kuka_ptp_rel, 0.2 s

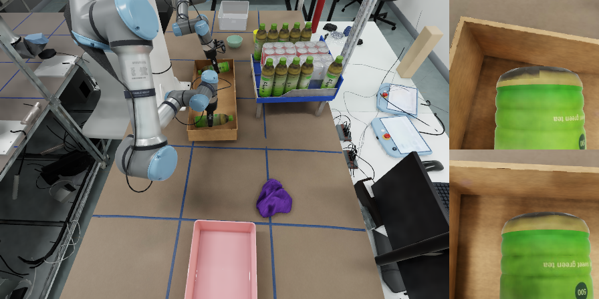R joints 24 -81 115 -82 112 248, 286 -258 55, -8 3 -100, -9 99 4, 63. L joints -13 -106 -117 -91 -84 -95, 293 212 56, 24 6 -97, 24 -97 0, 64. Camera 436 -1129 1015, -5 58 -81, 100 5 -3

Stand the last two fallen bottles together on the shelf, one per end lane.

R: PTP_REL {A1 -2.15, A2 -2.88, A3 4.15, A4 4.29, A5 -7.78, A6 -0.48}
R: GRIP(24.4)
L: PTP_REL {A1 2.35, A2 2.77, A3 -3.87, A4 -2.13, A5 7.51, A6 -16.17}
L: GRIP(24.1)
